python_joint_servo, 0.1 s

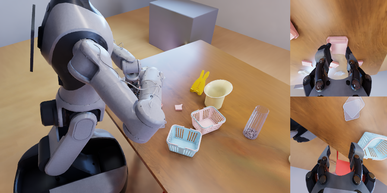R joints -30 -26 8 -128 -30 5 81, 250 -212 131, 0 1 -100, 88 -47 0, 56. L joints 51 -66 -14 -103 57 -28 -85, 235 55 37, 0 -1 -100, -99 17 0, 38. Camera -40 -909 918, 26 71 -65, 94 -35 0
right.servo_j([-0.527, -0.454, 0.143, -2.237, -0.532, 0.096, 1.410])
right.gripper.move(0.056)
left.servo_j([0.893, -1.157, -0.248, -1.792, 1.000, -0.490, -1.477])
left.gripper.move(0.038)

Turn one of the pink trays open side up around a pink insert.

right.servo_j([-0.486, -0.451, 0.103, -2.239, -0.526, 0.101, 1.401])
left.servo_j([0.853, -1.152, -0.207, -1.785, 0.989, -0.472, -1.463])
left.gripper.move(0.027)
